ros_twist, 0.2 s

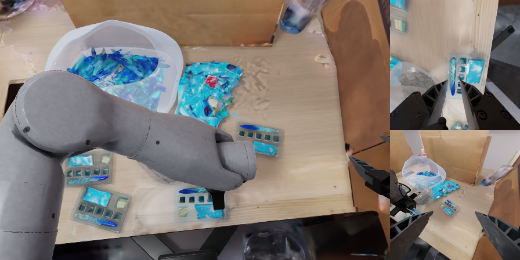R 251 -394 330, 74 31 -59, 40 -92 2, 82. L 264 -87 79, 5 8 -100, -100 1 -5, 23. Camera 94 -31 848, 41 -4 -91, -10 -99 0

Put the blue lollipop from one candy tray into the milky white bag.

right_twist: {linear: {x: 0.000, y: 0.000, z: 0.000}, angular: {x: 0.00, y: 0.00, z: 0.00}}
right_gripper: {position: 0.082}
left_twist: {linear: {x: 0.017, y: -0.008, z: -0.024}, angular: {x: 0.02, y: -0.03, z: -0.07}}
left_gripper: {position: 0.023}
